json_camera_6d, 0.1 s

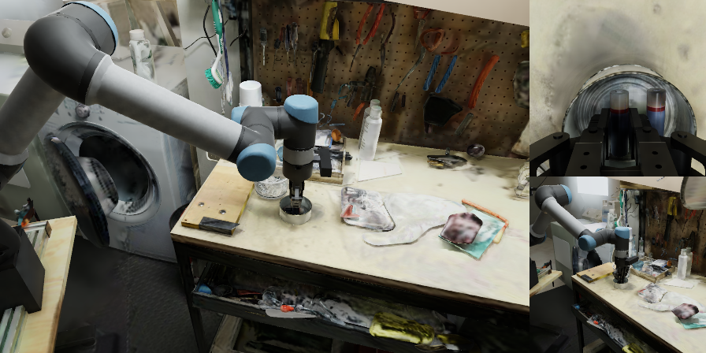R 80 81 984, -1 82 57, -5 57 -82, 13. Camera 668, 0 -81 -59
{"arm": {"position": [0.080, 0.081, 0.984], "rotation": [0.999, 0.036, -0.041, -0.054, 0.570, -0.820], "gripper": 0.013}}

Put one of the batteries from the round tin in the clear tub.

{"arm": {"position": [0.080, 0.079, 0.982], "rotation": [0.999, 0.036, -0.041, -0.054, 0.570, -0.820], "gripper": 0.000}}
